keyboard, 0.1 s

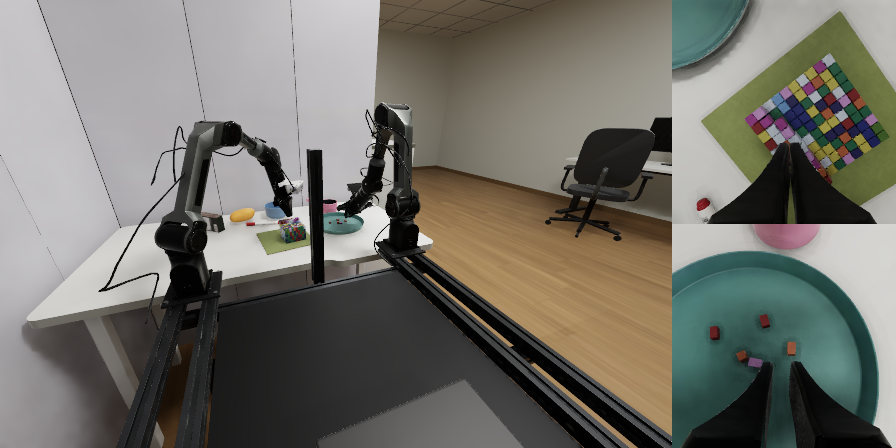R 54 392 1029, -36 74 57, 87 6 48, 12. L -182 345 916, 25 97 -1, -12 2 -99, 0. Camera 442, 0 39 92, 100 0 0

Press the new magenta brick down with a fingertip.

R> d2 f3 w1 x1
